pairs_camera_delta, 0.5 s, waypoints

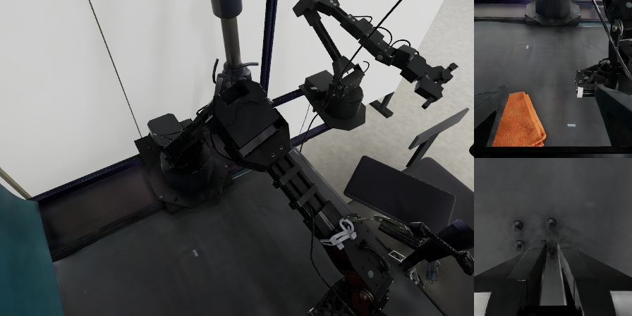R 207 311 631, 0 59 81, -87 40 -30, 7. L 198 342 290, -49 -56 67, 86 -42 29, 66. Camera 712, 0 -60 -80

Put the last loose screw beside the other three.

R: position x=+1 y=+0 z=-1 rotation rx=-0.5 ry=+0.3 rz=-0.4 grip=-7 | L: position x=+0 y=+0 z=+0 rotation rx=+0.0 ry=-0.1 rz=+0.1
